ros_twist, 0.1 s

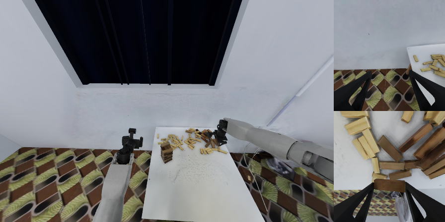R 638 -377 65, -3 -7 -100, 100 -8 -2, 71. L 581 303 187, 89 8 -46, 1 -99 -15, 89. Base. Camera 154 61 769, 79 1 -61, 1 -100 0

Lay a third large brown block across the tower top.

right_twist: {linear: {x: -0.029, y: 0.160, z: 0.182}, angular: {x: 0.21, y: 0.02, z: 1.03}}
right_gripper: {position: 0.030}
left_twist: {linear: {x: 0.000, y: 0.000, z: 0.000}, angular: {x: 0.00, y: 0.00, z: 0.00}}
left_gripper: {position: 0.089}
cmd_vel: {linear: {x: 0.000, y: 0.000}, angular: {z: 0.00}}
